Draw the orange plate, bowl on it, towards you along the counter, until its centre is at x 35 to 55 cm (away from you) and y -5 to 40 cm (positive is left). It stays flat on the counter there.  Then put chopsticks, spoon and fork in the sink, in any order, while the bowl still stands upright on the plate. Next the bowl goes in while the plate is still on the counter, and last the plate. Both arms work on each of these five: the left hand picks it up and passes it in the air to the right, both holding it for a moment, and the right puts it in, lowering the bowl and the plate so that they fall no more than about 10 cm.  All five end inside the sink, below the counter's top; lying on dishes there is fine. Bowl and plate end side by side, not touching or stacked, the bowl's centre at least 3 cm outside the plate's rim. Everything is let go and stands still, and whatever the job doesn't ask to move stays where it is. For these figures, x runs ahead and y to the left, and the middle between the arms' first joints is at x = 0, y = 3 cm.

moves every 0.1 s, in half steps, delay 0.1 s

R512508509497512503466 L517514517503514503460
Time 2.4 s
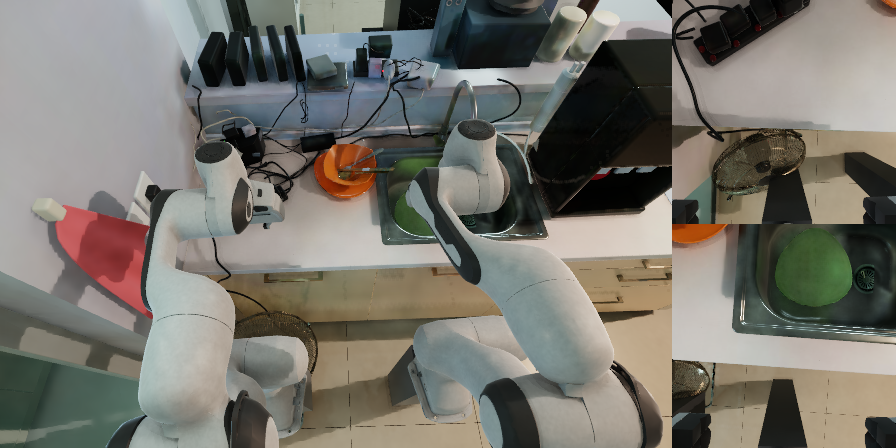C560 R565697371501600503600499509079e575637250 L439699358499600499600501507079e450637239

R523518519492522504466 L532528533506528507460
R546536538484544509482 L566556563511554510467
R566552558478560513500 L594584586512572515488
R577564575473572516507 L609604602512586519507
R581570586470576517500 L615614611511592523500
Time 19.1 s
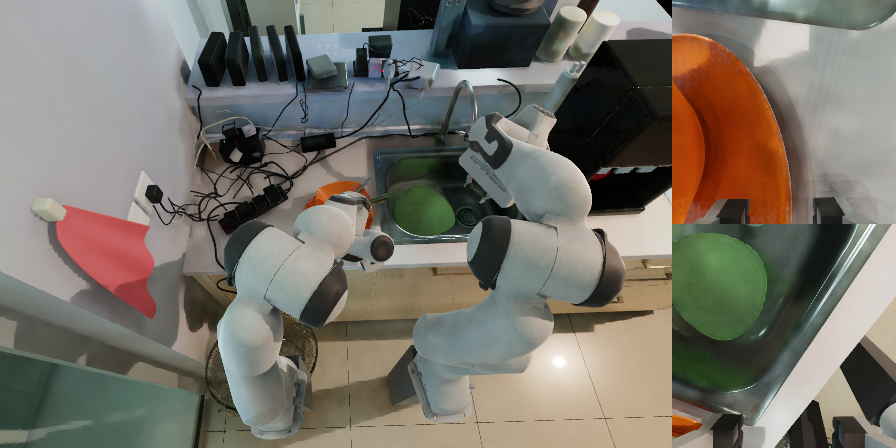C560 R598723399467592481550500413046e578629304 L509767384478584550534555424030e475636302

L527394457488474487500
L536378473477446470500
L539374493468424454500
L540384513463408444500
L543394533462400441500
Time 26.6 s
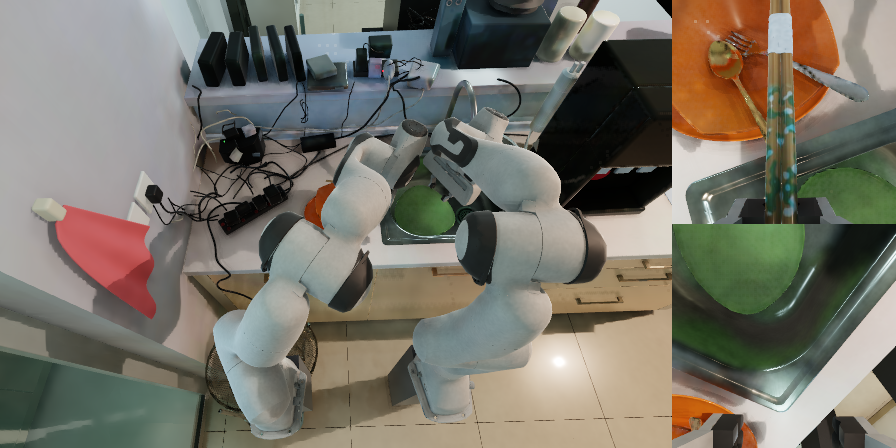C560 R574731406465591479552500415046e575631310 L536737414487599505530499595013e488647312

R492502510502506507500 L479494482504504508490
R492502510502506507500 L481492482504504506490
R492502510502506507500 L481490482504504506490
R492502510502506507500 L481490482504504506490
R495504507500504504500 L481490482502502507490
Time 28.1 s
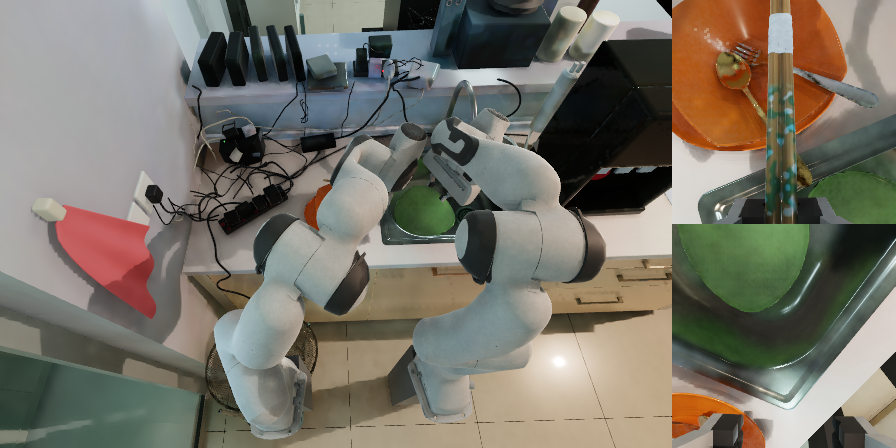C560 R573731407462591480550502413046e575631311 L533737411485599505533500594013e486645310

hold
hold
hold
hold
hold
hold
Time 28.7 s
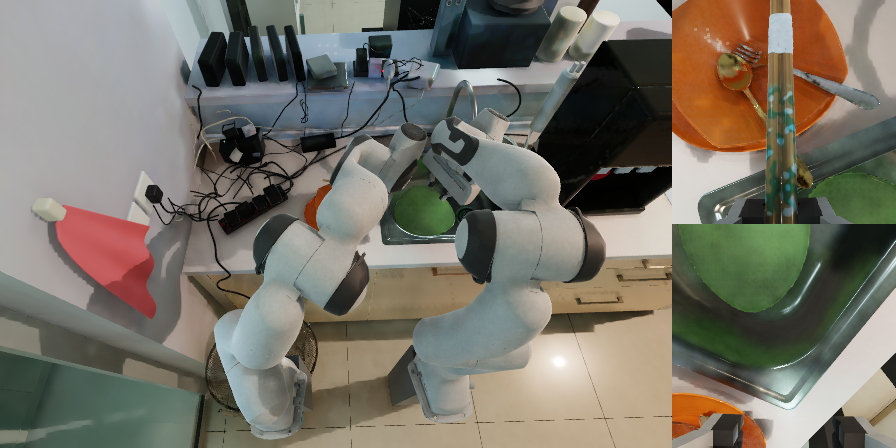C560 R573731407462591481550502413046e575631311 L533737411485599506532500595013e486645310

hold
hold
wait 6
L492498493500516500490
L486496486500534500490
L472492473498566499490
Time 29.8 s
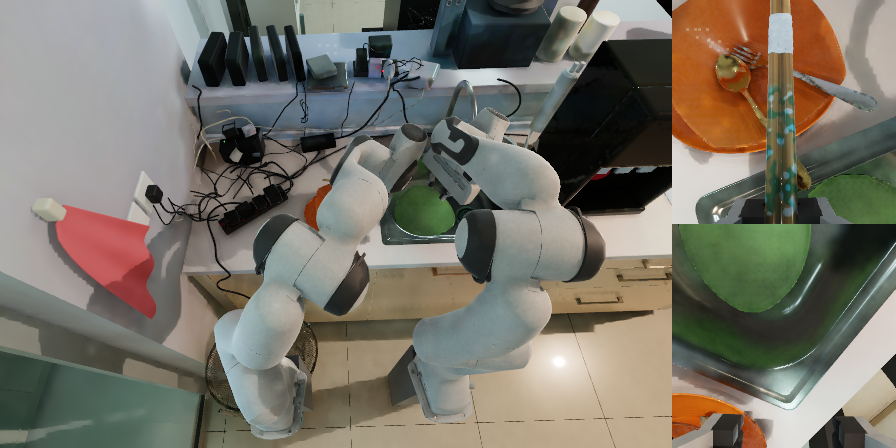C560 R573731407462591481550502413046e575631311 L533737412484598507535499594013e485644310

L462486458496592499490
L456482447497606497490
L452480440497614497490
R485496499 L454482440497616497490
R470492500 L457486444499616497490
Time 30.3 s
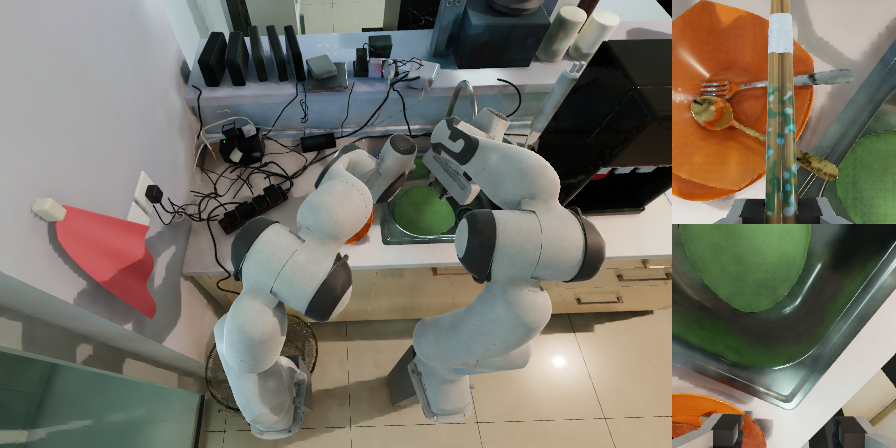C560 R572731407462591480550502413046e575631311 L527736407489598515580500560013e477638305

R440484501497500501500 L463492450501616496490
R416478501 L469498457503616497490
R399472501496500500500 L472504460505616498490
R393468501 L475506463506616496490
R396476493 L479506465504614495490
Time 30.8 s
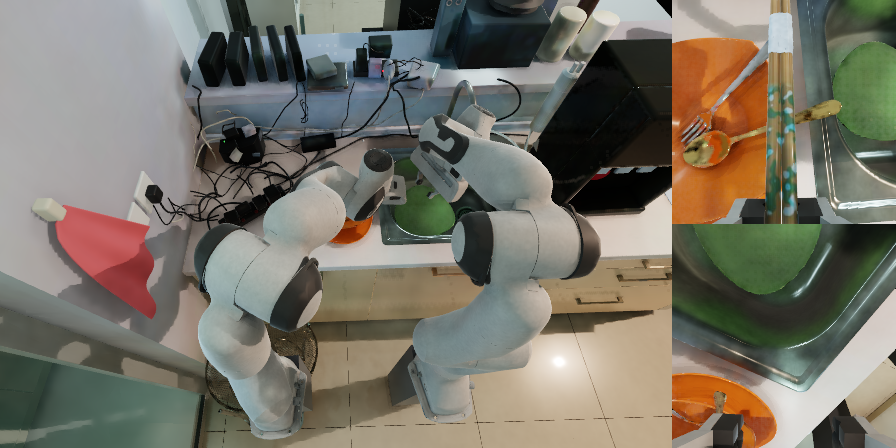C560 R561729408461590479551501414046e573631311 L521736399502598520599500490013e465633300

R400484487497502497500 L479506465505614493490
R415500475 L482502468505604493490
R427512467 L485500471505594493490
R440524465 L489498477505576493490
R450536462 L492496482505562493490
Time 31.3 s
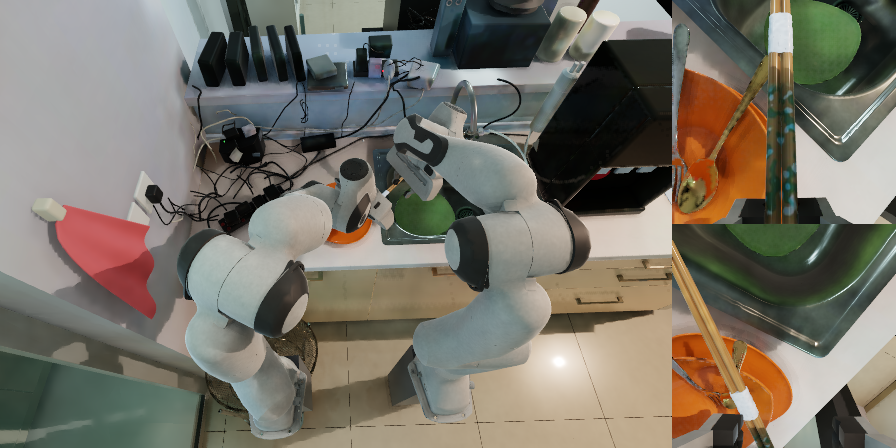C560 R543728407461589475552499414046e570631311 L518739393516597516571500429013e460631297

R462542465505504498500 L496494488502544494490
R471542468505504498500 L498494493502530494490
R480538473505504498500 L501492498500518494490
R487534478505504498500 L503492499498510493490
R489528483 L502492501498506493490
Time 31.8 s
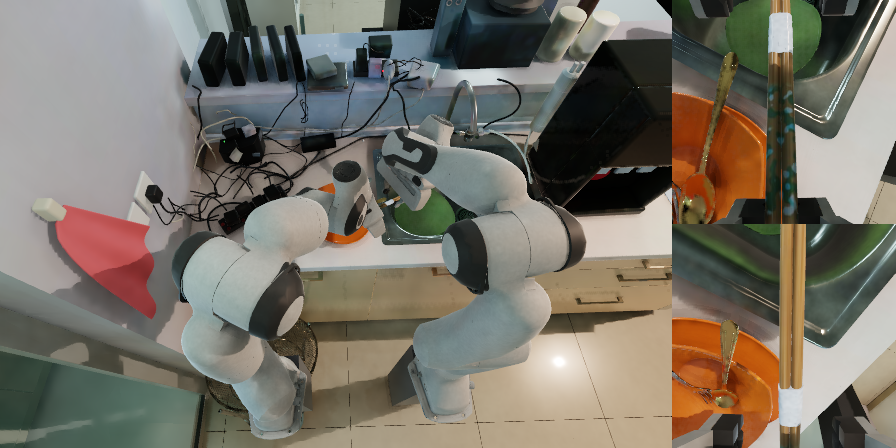C560 R537734403461589475551499414046e569631311 L517740391519597514552502414013e459630296

R490526486 L501490503498502493490
R492520488 L499490502498502493490
R493518491 L499490502498502493490
R494514493 L501490503498502493490
R496512494 L501490503498502493490
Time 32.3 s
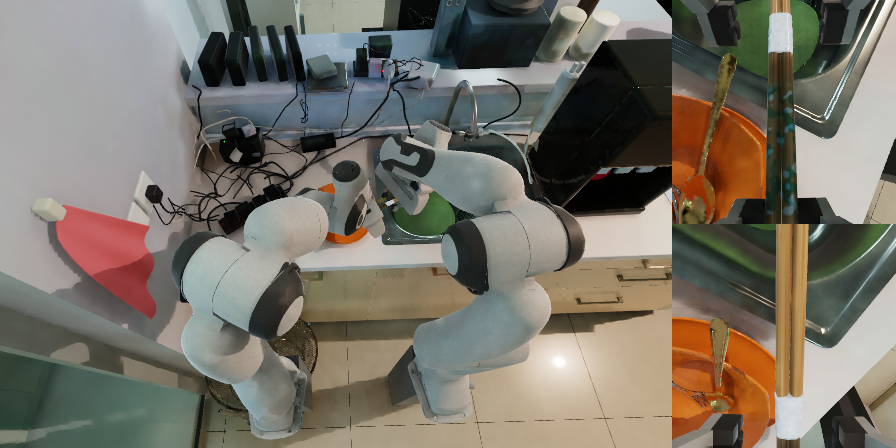C560 R536737402461589476550499414046e569631311 L517740391520597514551502414013e459630296

R496512494 L502492501498502493490
R496512494 L501492503498502493490
R496512494 L501492503498502495490
R496512494 L499490502498500495490
R496512494 L501490503498500495490
R496510492 L499490502498500495490
R498504493 L501490503498500495490
R501500496 L501490503498500495490
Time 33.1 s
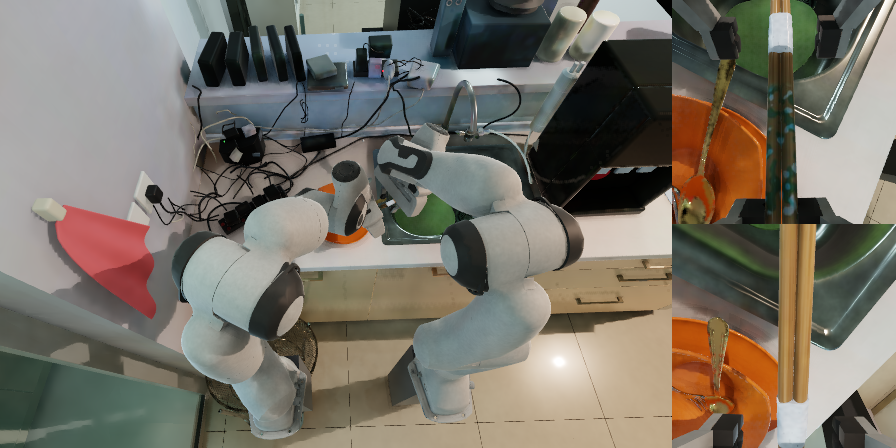C560 R535739401461589477550499414046e568631311 L517740390520597514550502414013e459630296

R504496500 L501490503498500495490
R506494500 L501490503498500495490
R506494500 L499490502498500495490
R506494500 L499492502
R506494500 L499494502
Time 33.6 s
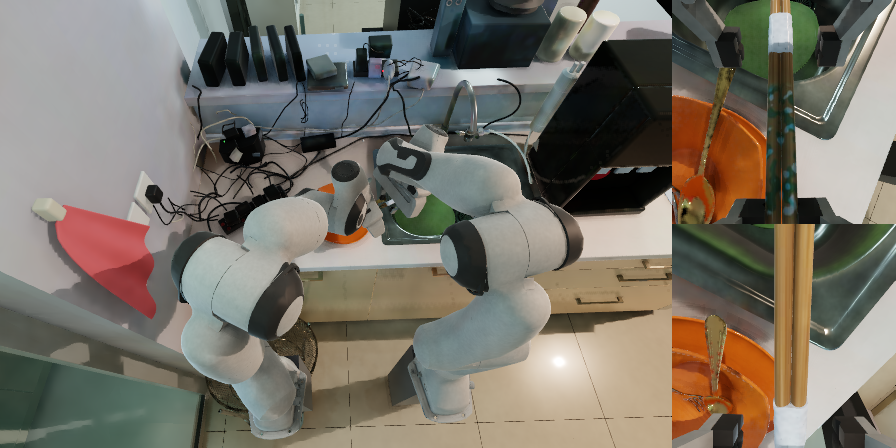C560 R534739401462589477550500414046e568631311 L517739391521597514551501414013e458630296

R506494500 L502496501
R504494500
R503494499
R501494498
R499494497
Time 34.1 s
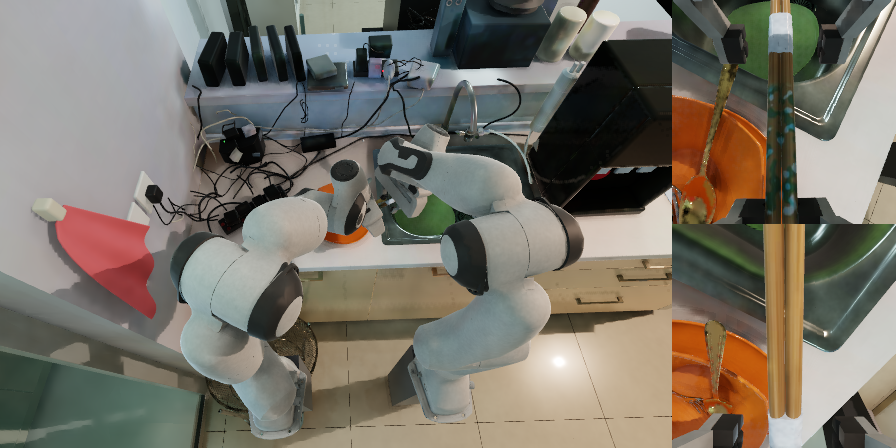C560 R535739401462589477550499413046e568631311 L517739391521597514551501414013e458630295

R501494498
R501494498
R501496498
hold
hold
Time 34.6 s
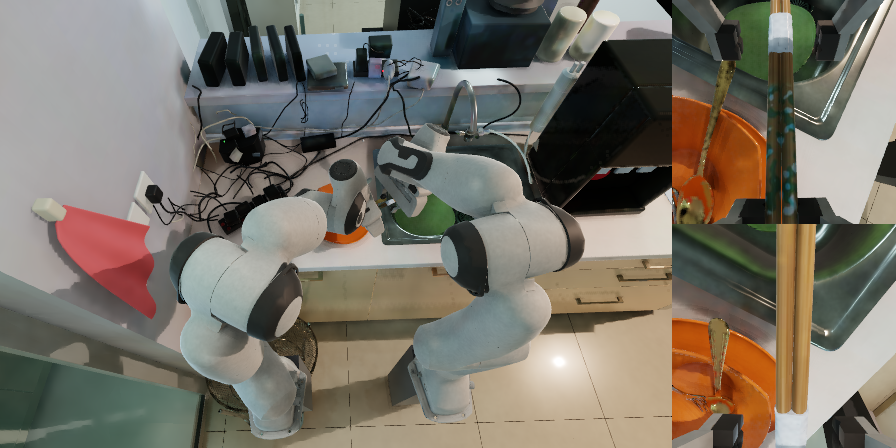C560 R535738401461590478550500413046e568631310 L517739390522597513550500414013e458630295

R500504496498498499460
R500506494498498499460
R500506496498498499470
R501504496498500499487
R501504498500500500487
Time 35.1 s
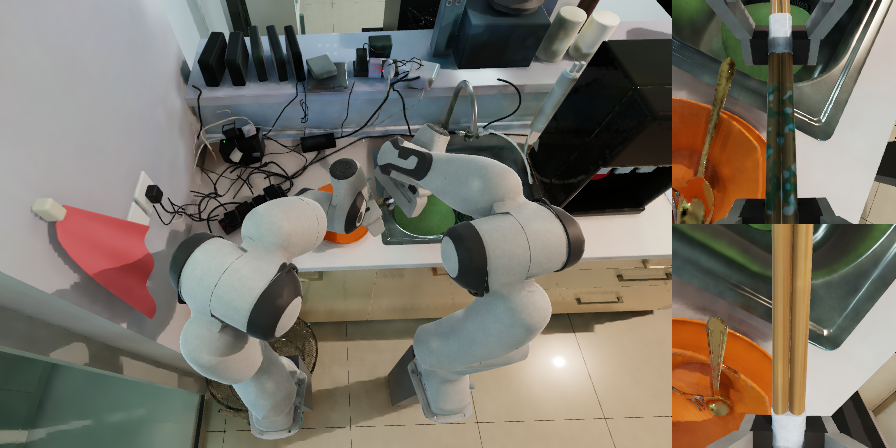C560 R535738401461590478550500413013e568631310 L517738391522597512550500414013e458630295

R501504498500500500487
R501504498
R501504498
R501504498
R501504498
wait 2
L501500503501500498519
L501500503501500498519
L501500503502500501519
hold
R499496504
R498494506 L498504499
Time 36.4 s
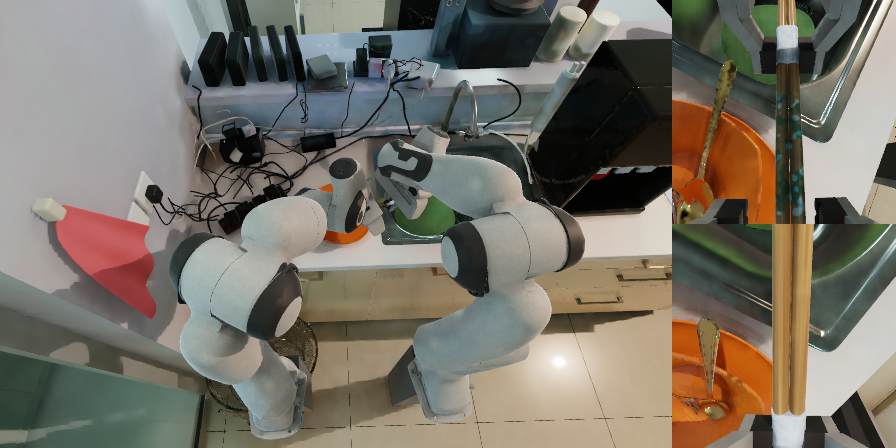C560 R535740400462590478550500413013e569631310 L517738391523597512550499414032e458630295

R498494506 L498504499
R499494504 L498504499
R499494504 L498504499
R499494504 L486496493
R499494504 L475490487
R518494515 L468482488497476503500
R537494527 L464474489492452504500
R577500546500508500490 L474476495485426505500
R610508560498516499490 L487480501483410506500
R638524564497530497490 L498486510480400508500
R648540566495540496490 L508490520480396508500
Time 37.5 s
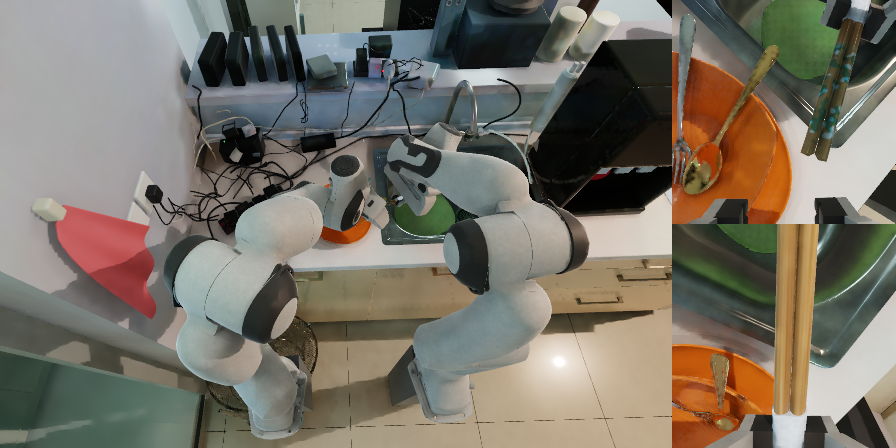C560 R545738404460590482545502411013e570631311 L514736391516598513578495438032e457630294

R647554565495546496490 L513496528479394509500
R640560567495550496490 L514504537479394511500
R617580569493550495490 L516510542481394512500
R601598572493548495490 L519514547481394512500
R557626570492536497490 L522516549483394511500
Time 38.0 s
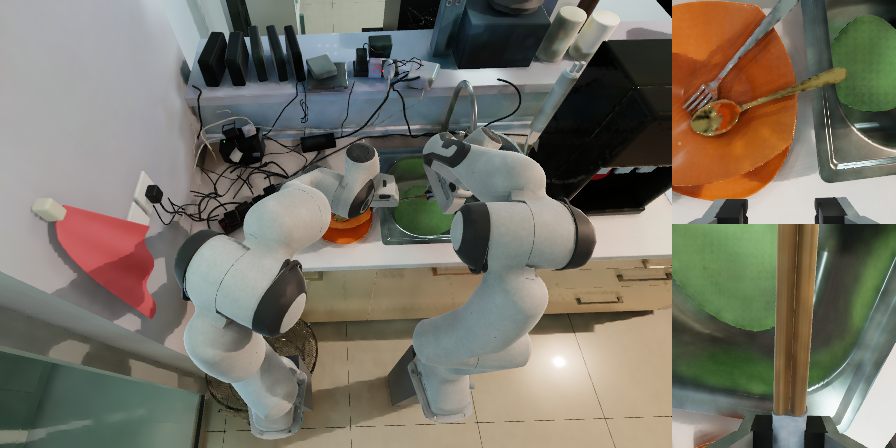C560 R571746413459591495518503402013e575633318 L517734394507599507600492502032e460631298

R522648568492524499490 L526516550485394512500
R494662564492514499490 L533518550488392508500
R478668564494506500490 L537520550491390507500
R475668568 L543524550492390504500
R478666571 L548526550495390502500
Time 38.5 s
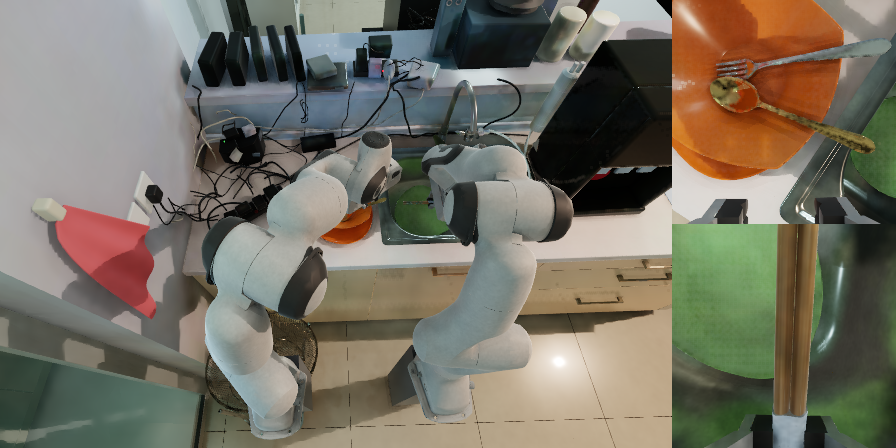C560 R575769420460592499504500400013e576643336 L522736402501600502576498565032e468635305

R486660572 L552526549496390500500
R491656571 L552526549496390500500
R495634560 L547522547497400501500
R495612547 L541520545497408501500
R496584535 L533516538497426501500
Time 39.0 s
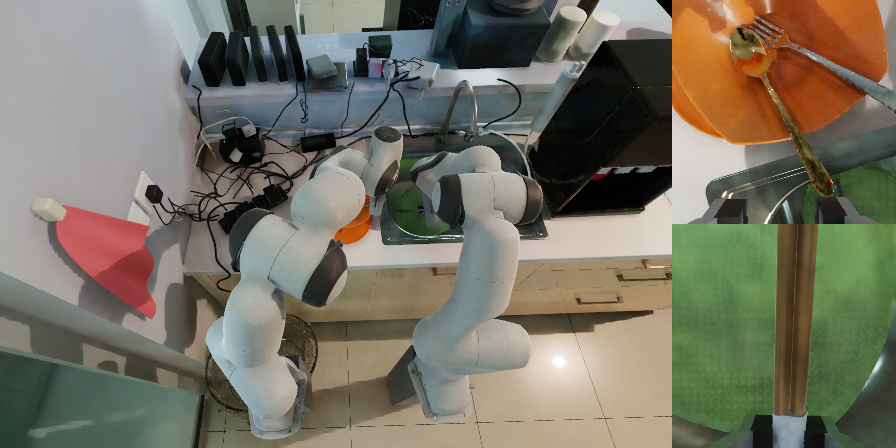C560 R573794428461592497504499400013e576659353 L530740409501600501519499598032e476641312

R497560526 L527512531497438501500
R496542522502500505490 L519506524497454501500
R497530520502500507490 L515504518497466501500
R496524518502500507490 L510500512497478501500
R496520516 L505498508499486502500
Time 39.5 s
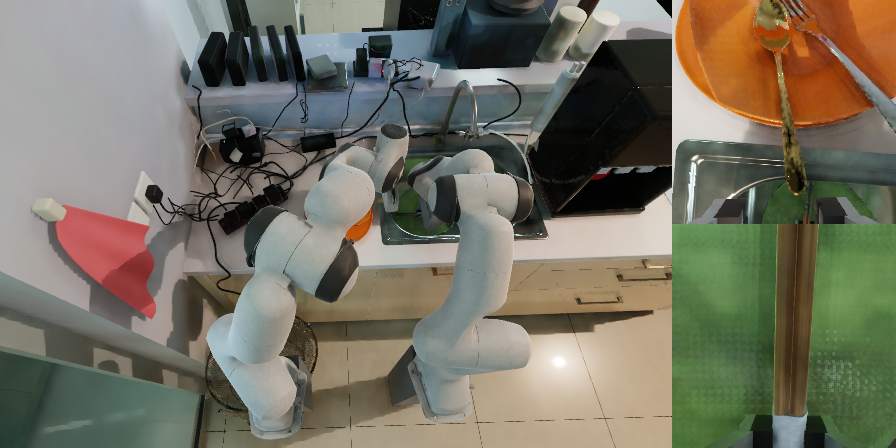C560 R573802430461592497505499400013e577666358 L534743413501600501487500599032e481645316

R497520514 L504498506499492502500
R497520514 L503498503499494502500
R497520514 L503498503499494502500
R495520513 L503500503499494502500
R495520513 L503500503499494502500
R498518512 L503500503499494502500
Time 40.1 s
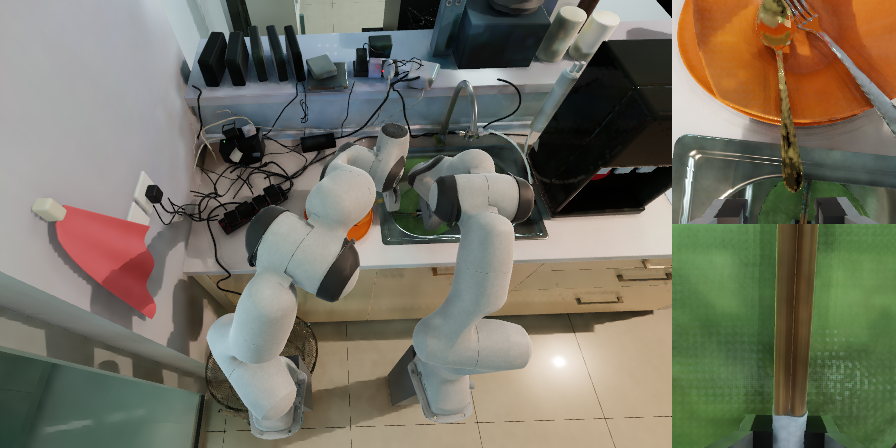C560 R573803430460592498505499400013e577667358 L534742414501600501485499599032e482646316

R498516510 L503500503499494502500
R498514510 L501500503499494502500
R497512509
R497512509
R497512509
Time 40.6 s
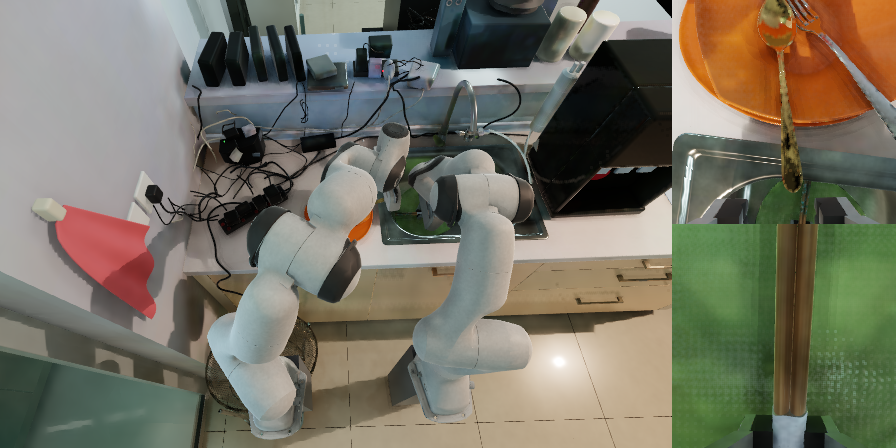C560 R573803431460592498505499400013e578667358 L534742414500600501483499599032e482646316

R497512508
R497512508
R499510504
R499506504
R499502502
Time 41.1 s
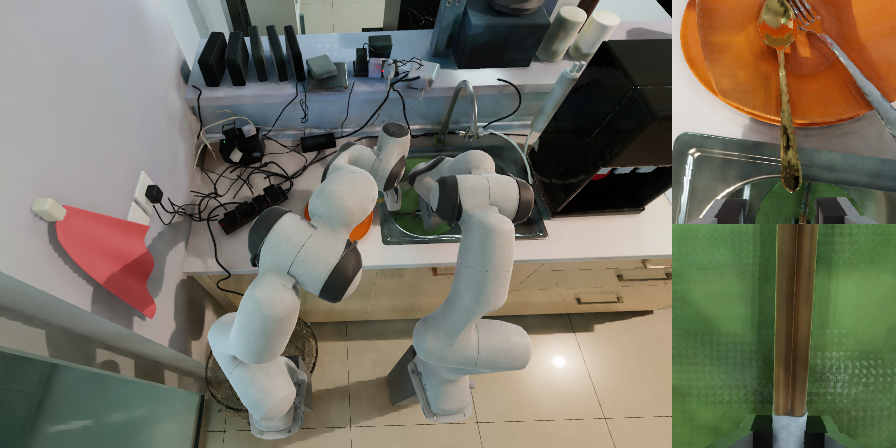C560 R573805432459591498504500400013e578669359 L534742414500600500482500598032e483646316

R497502501
R497500501
hold
R497502501499500502514 L499508502
R499502502499500502514 L499516502498498499500
R499502502499500502514 L497532503500496500500
L495546507500494500500
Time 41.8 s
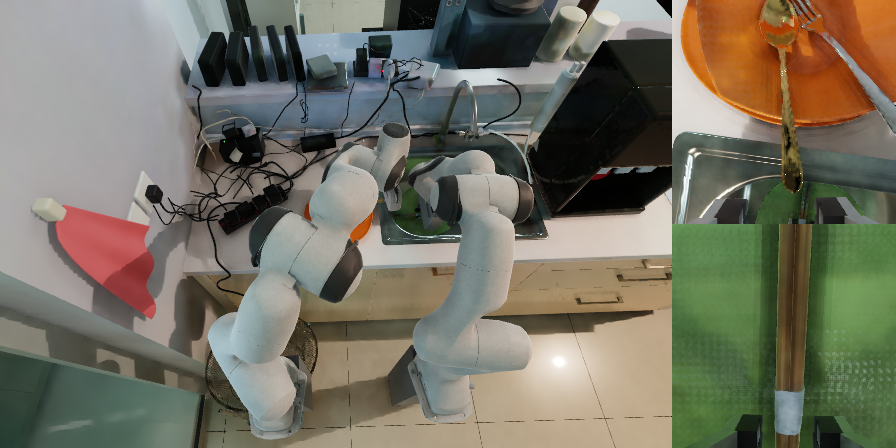C560 R573805432459591498504500400027e578669359 L534743414500600500482500598032e483647316

R498480499 L494554511500494500500
R498460499 L493560512503492499500
R501432496 L493552512503494499500
R506404489 L493544512503494499500
R511392483 L492532510
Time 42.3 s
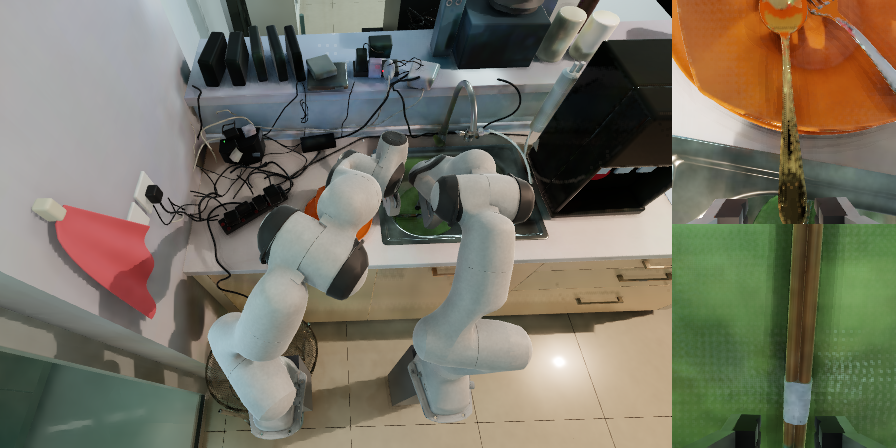C560 R573802433458591499505501400027e578667358 L534753414499600499478501597032e486650318

R521384467 L495522509
R529386451492502497500 L495516509
R532396443491502495500 L497514509504498495500
R533400440491500495500 L497512508504498495500
R530410441491500495500 L497510508
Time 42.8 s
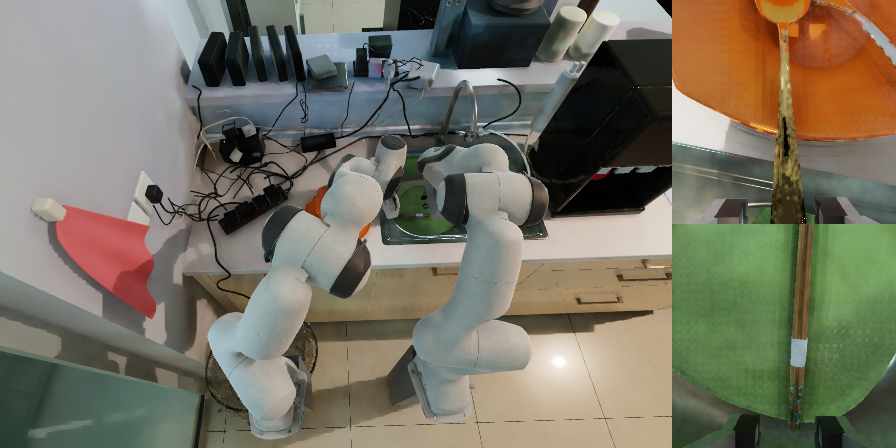C560 R576785433457590501504503400027e579657351 L533757415498600499476501597032e487652320

R528418442491500495500 L496510505
R524430447491500495500 L497508503
R518448451491500495500 L497506503
R514456456491500495500 L497504503
R513462458491502495500 L497504503
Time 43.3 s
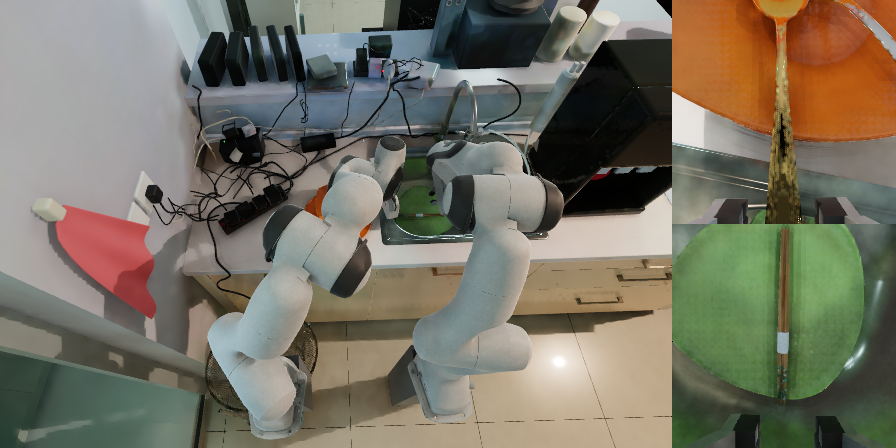C560 R581773430457590501505503400027e579649343 L533758416499600499476500597032e488652320

R513466460491502497500 L497504501
R512466462491502497500 L499504497
R512466462491500495500 L500502496
R512466462493500495500 L500500494
R509466463493500495500 L500498494
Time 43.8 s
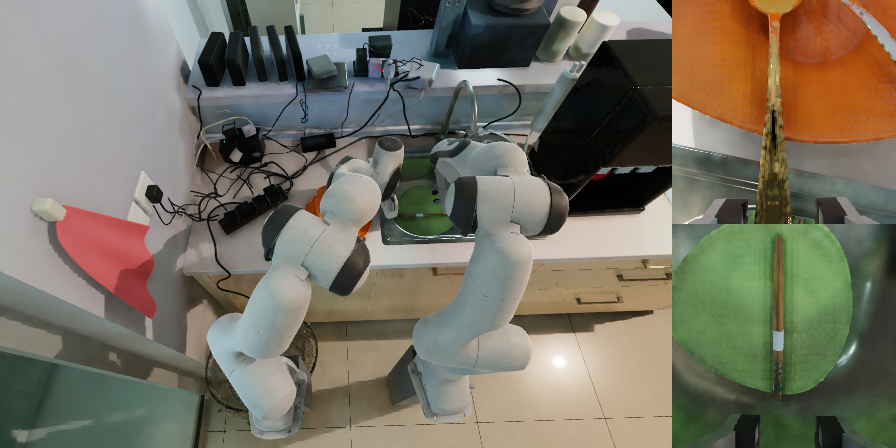C560 R582769428457590501504503400027e579647341 L533759416500600500475500597032e487652321

R508472462493500495500 L500496496
R507476464491500495500 L499496497
R506482466491500495500 L497494497
R505484468491500497500 L497494497
R505486468491502497500 L497494497
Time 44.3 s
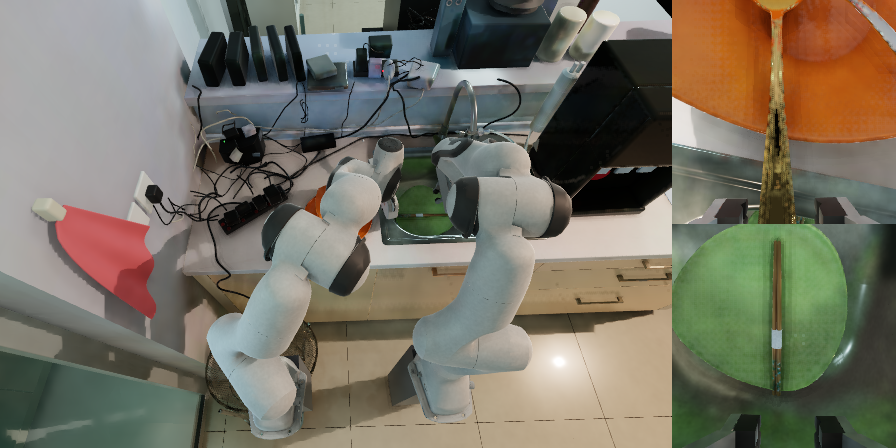C560 R583767427457590501505503400027e579645339 L533759416500600500475500597032e487652321

R505486470491502495500 L497496497
R505486470493502495500 L497494497
R505486470493500495500 L497494497
R505486470493500495500 L499494497
R505486470493500495500 L499494497
R505486470493500495500 L499494497
R505486470493500495500 L499494497
R503486474493502495500 L499494497
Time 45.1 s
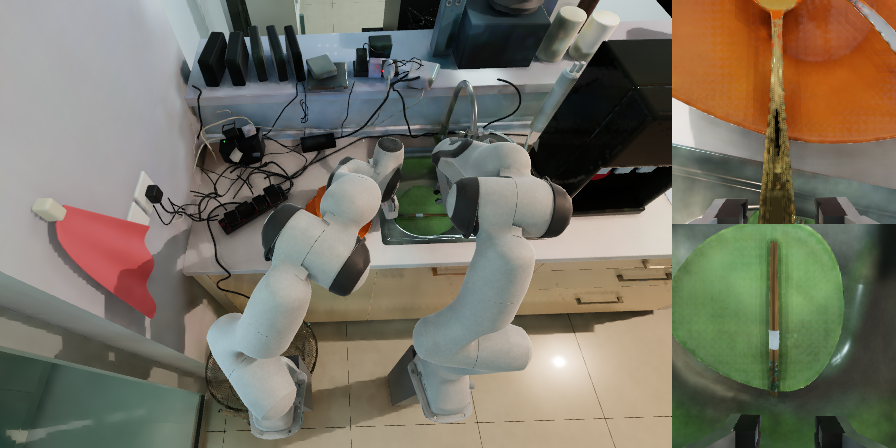C560 R583767426458591500505502400027e579645338 L533759416500600500475500597032e487652321

R501488481 L499494497
R499492491 L499494497
R497498497 L499494497
L499494497
R498504499 L497496497
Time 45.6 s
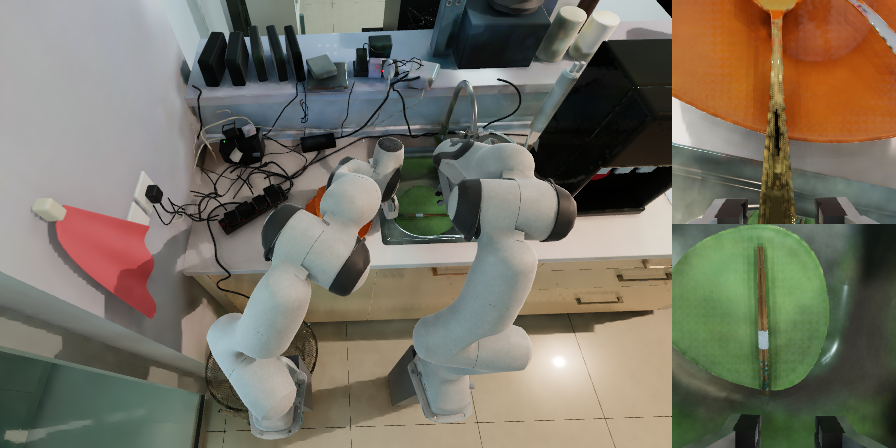C560 R584765423459591498504500400027e579643336 L533759416500600500475500597032e487652321

L497498497
L497500497
L497500497
hold
hold
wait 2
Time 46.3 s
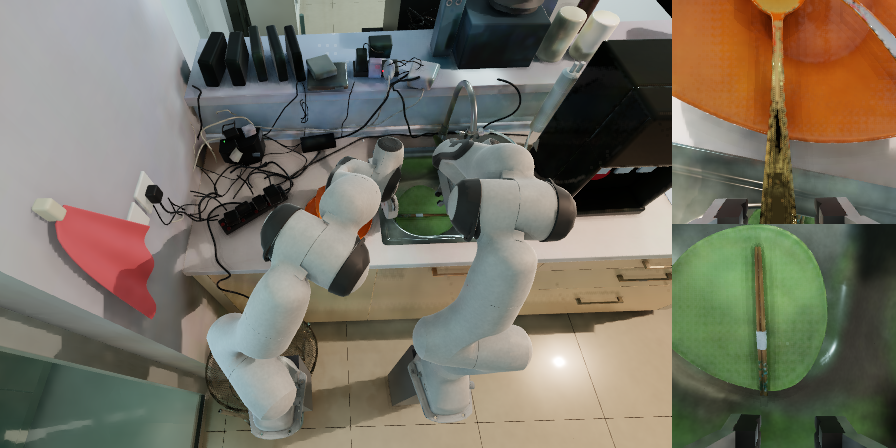C560 R584765423459591498504499400027e579643336 L533758416500600500475500597032e487652321

hold
hold
hold
hold
R500490496499494502518 L500500500499498502468
R500478489501488503518 L500500500499498502468
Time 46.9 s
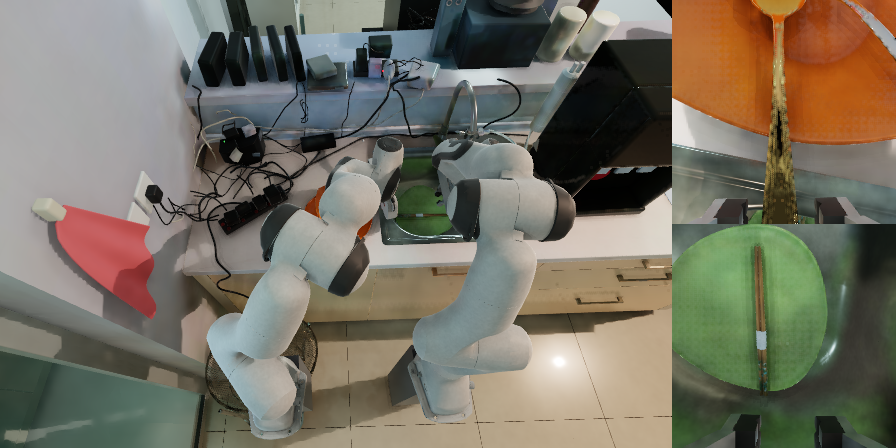C560 R583765423459591498504499400031e579643336 L533758416500600500476500597025e487652321

R497454480501480503511 L500500500499498502483
R498430471506470502500 L500500500499498502485
R497412463508466503500 L500484500498498506485
R497404456509462505500 L500468500497498509485
R495404449509462505500 L498434499496504518490
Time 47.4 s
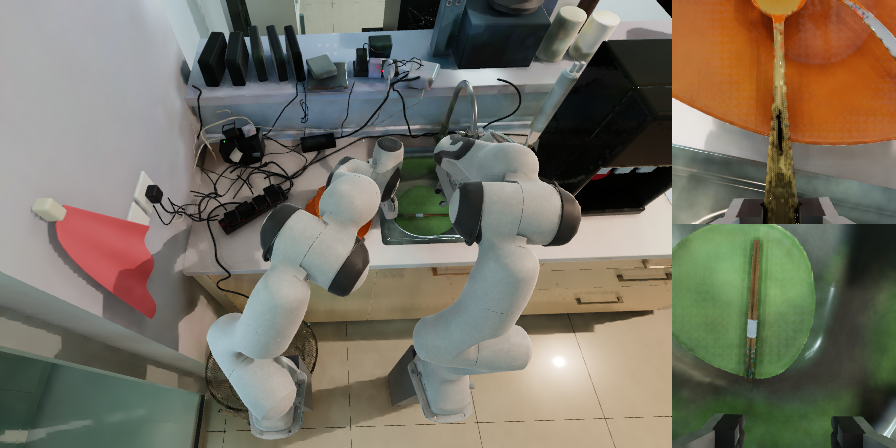C560 R583758420459591491517498402044e578640331 L533758415500600499476501597015e486651320

R494410447507462505500 L496404500497508525490
R487414448507462505500 L487398489503540527490
R480418450507464505500 L477404475506568525490
R467424456507468505500 L468424458508594520490
R453428461507470505500 L460442447506608517490
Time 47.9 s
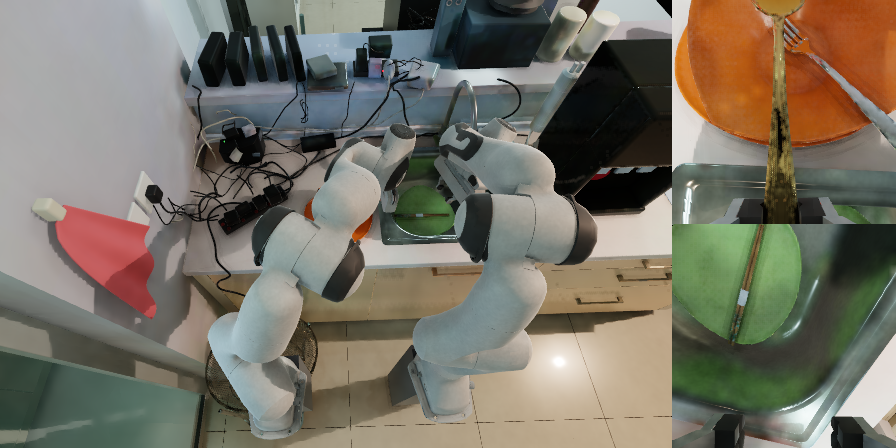C560 R581742412460590483538500407044e577634320 L531743413488599500498500600015e483646316

R435438468506476502500 L456458441505614515490
R424448474504480501500 L460468440505618510490
R415458481504486501500 L466480447506620507490
R411466486502492501500 L471488453508620503490
R410472490 L474498461508620501490
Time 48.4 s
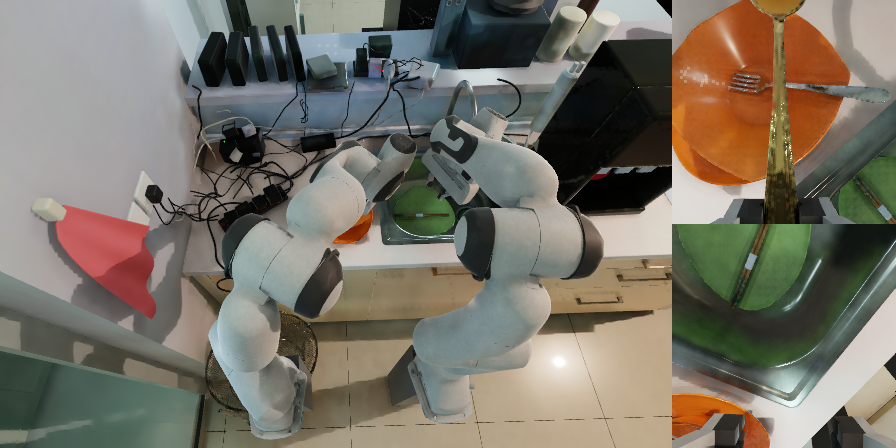C560 R570731408461590480549501413044e575631312 L525735404485598512565500576015e473637306

R409474492500498500500 L475504465506620500490
R409474492 L475506469506618500490
R408472494499500504500 L478506473508618501490
R412478491 L480504473509618499490
R412482489 L483504472507618498490
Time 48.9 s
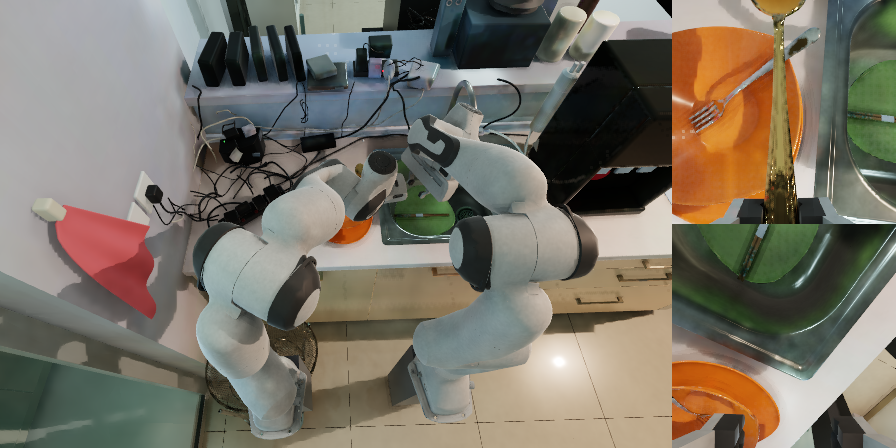C560 R554727407464590477551498414044e572630309 L521737398498598522600500508015e464633300

R418492485500502506500 L485504471506612496490
R440496489502502507500 L491500479504582495490
R444504484502502507500 L491500479504584495490
R449514481504504508500 L494500483506582496490
R447522476506504507500 L494500483506586496490
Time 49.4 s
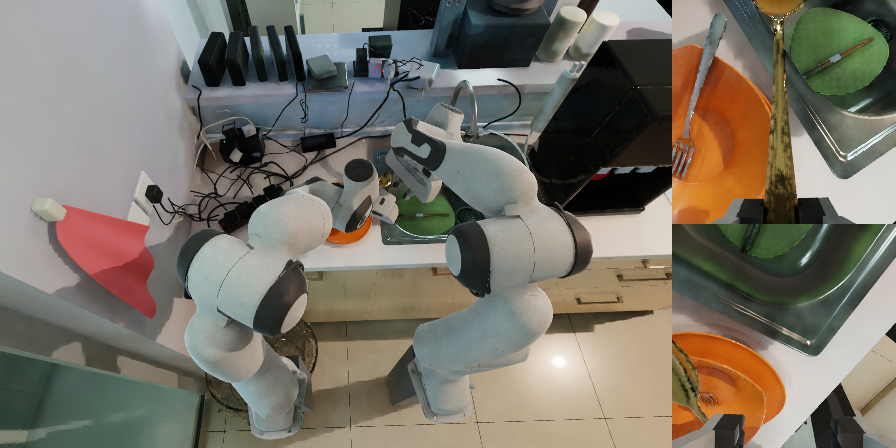C560 R543727405465590474552496415044e570630309 L518738394513597519585499447015e460631297

R449528477506504507500 L492500486506574496490
R453530478506504507500 L493498489505560498490
R460528481506504507500 L496496494503542497490
R469528486506504507500 L498496495503530497490
R474526490506506507500 L501494498501518496490
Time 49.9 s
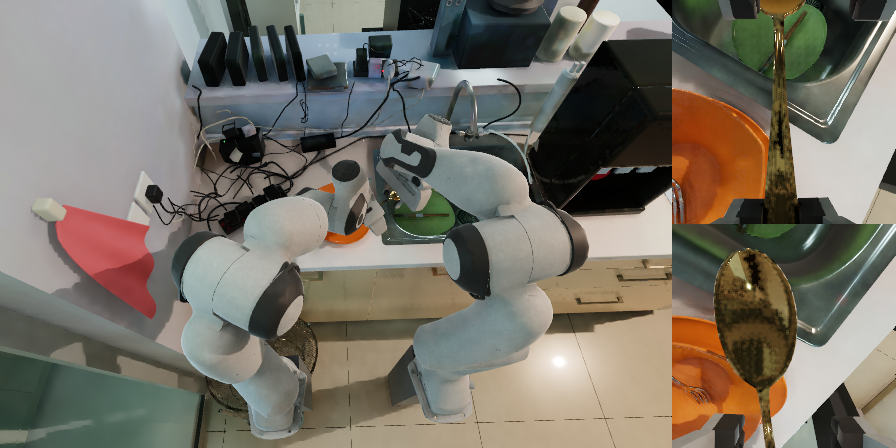C560 R537733401464590474552496415044e569630309 L517739391520597514555500416015e459630296

R476524495506506507500 L500494500499508497490
R477520498506504507500 L502494501
R478516501504504506500 L502492501
R480512501504504506500 L501492503
R480512503504504506500 L500492504
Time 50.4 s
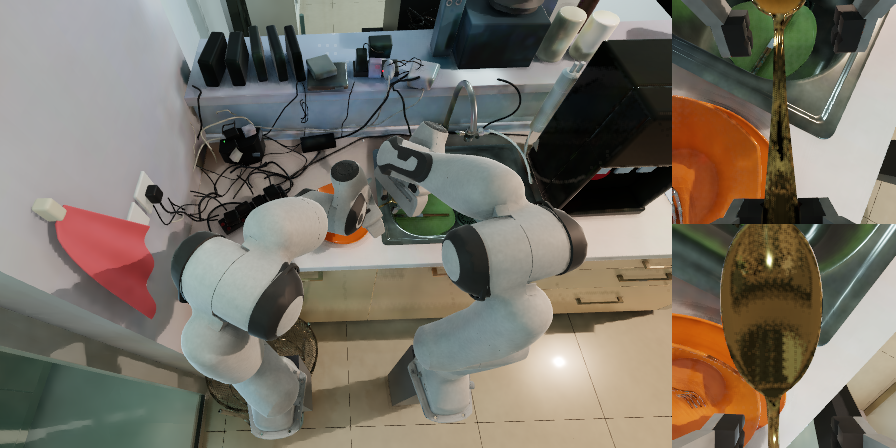C560 R535736399464590475552496414044e568630309 L517740390521597513550501414015e458630296

R481510506504504506500 L500492504
R483508506504504506500 L500492504
R483506506504504506500 L500492504
R484506509504504506500 L500492504
R485506507504504506500 L500492504
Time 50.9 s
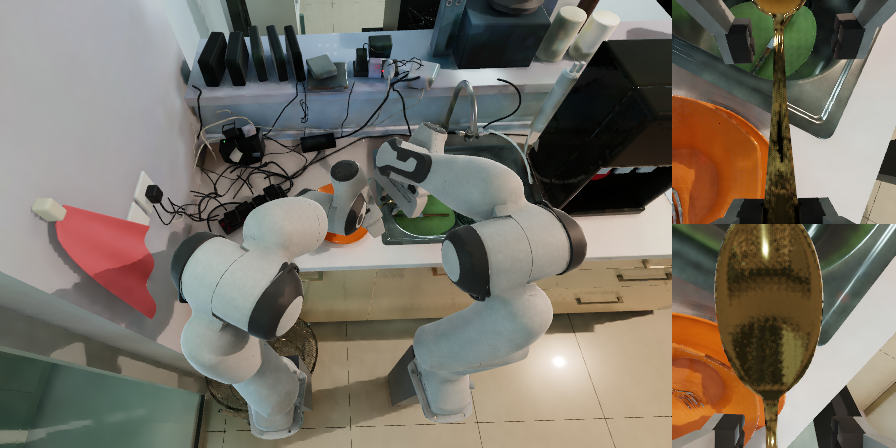C560 R535737398465590475552496414044e568630309 L517739390521597513550500414015e458630296

R485506507504504506500 L501494503
R485506507504504506500 L503496503
R485506507504504506500 L503500503
R485506507504504506500 L503502503
R487506506504502506500 L503502503
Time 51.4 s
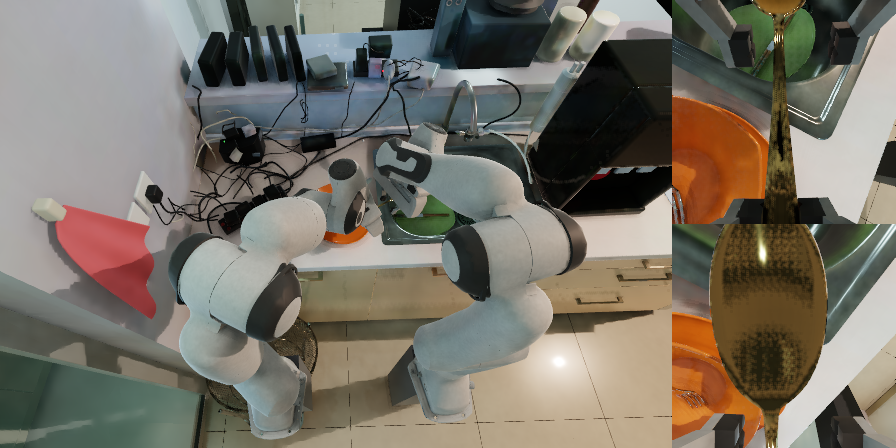C560 R534737399464590476551497414044e568630308 L516738390522597512550500414015e458630295

R492506504 L503502503
R497504503 L503502503
R500502504 L503502503
R500502504 L503502503
R502502505 L503502503
R502498505501498503460 L503502503
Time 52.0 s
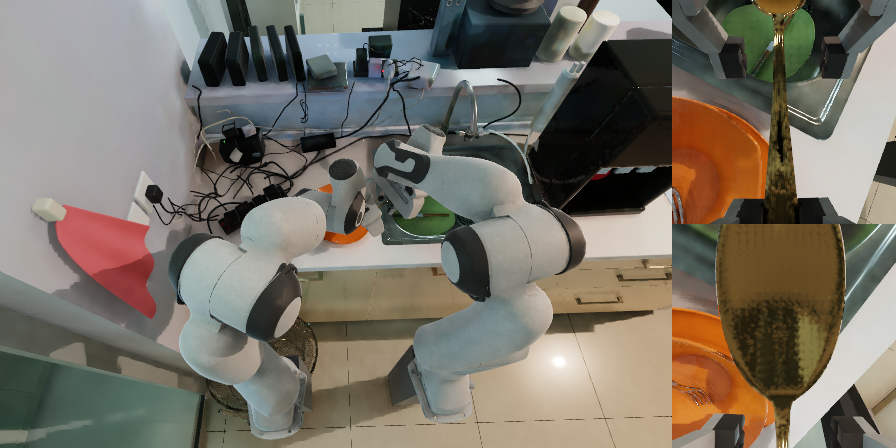C560 R533737399462590477550499413044e568630308 L516738390522597512550499414015e458630295

R504496506501498503460 L503502503
R504496506501498503470 L501502503
R504496506501498503492 L501504503
R504496506501498503494 L501504503
R504496506501498503494 L501504503
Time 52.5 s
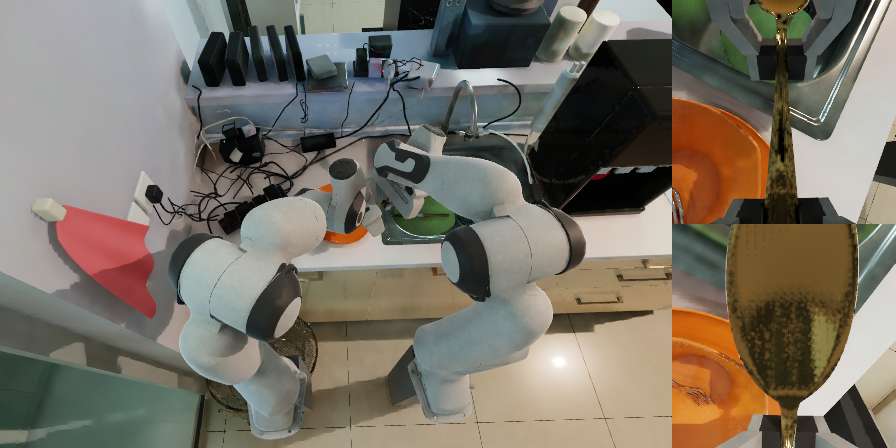C560 R533737399462590477550499413006e568630308 L517738390522597512550499413015e458630295

R504496506501498503494 L501504503
R504496506 L501504503
R504496506 L501504503
R503496503 L501504503
R503498503 L499504502
L498506499
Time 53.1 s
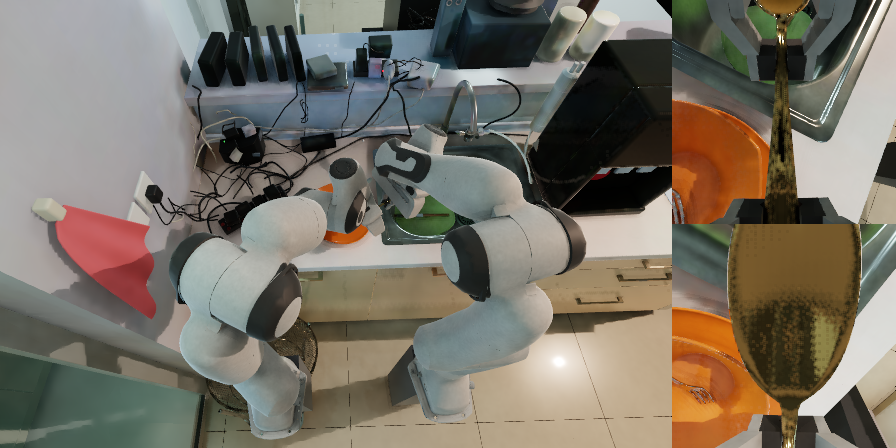C560 R533737399462590478550500414006e568630308 L517738391522597513550500413015e458630295

L498506499
L496506499
L496506499500500500517
L496506499500500500517
L496506499500500500517
L496504499
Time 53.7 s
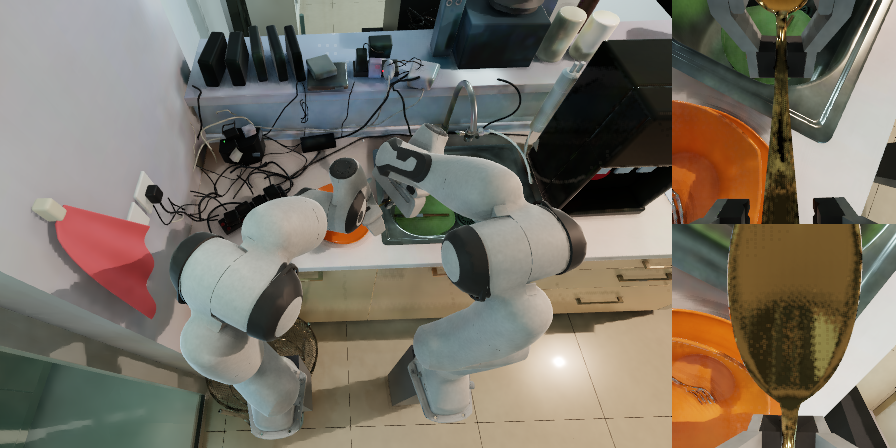C560 R533737400461590478550501413006e568630308 L517738391523597512550499414031e458630295

R495500496 L498504499
R493502495 L498502499
R494502498
R496502499
R496502499
R496502499 L486492493
R496502499 L473484486
R515502510 L469478497497472503500
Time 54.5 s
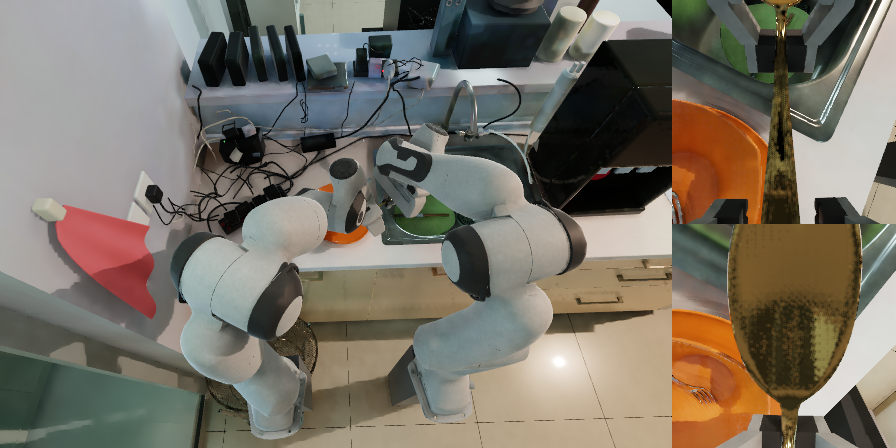C560 R533737400461590478550501414006e568630309 L517739391522597512550499414032e458630296

R537502522 L466470505492446504500
R578508542498508499494 L477470521485418505500
R614516555499516497494 L492472538482402508500
R642532559500530496494 L506476553481392510500
R652542556498538493494 L514486565481388512500
